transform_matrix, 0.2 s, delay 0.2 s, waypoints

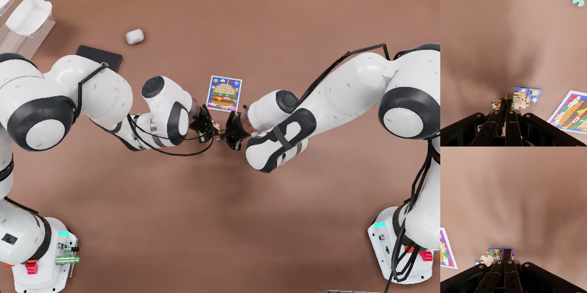R 317 -15 18, 9 42 -90, -100 2 -9, 0. L 336 18 18, 0 -42 -91, 100 3 -1, 0. Camera -187 17 1302, 34 -1 -94, -3 -100 0
right matrix: 0.023 -0.995 0.093 0.317 -0.907 0.019 0.421 -0.015 -0.421 -0.094 -0.902 0.018; gripper: 0.000
left matrix: -0.027 1.000 0.004 0.336 0.905 0.026 -0.425 0.018 -0.425 -0.008 -0.905 0.018; gripper: 0.000

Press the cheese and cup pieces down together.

right matrix: 0.027 -0.996 0.083 0.315 -0.911 0.010 0.412 -0.021 -0.411 -0.087 -0.907 0.011
left matrix: -0.031 1.000 -0.005 0.328 0.909 0.026 -0.416 0.028 -0.416 -0.018 -0.909 0.010
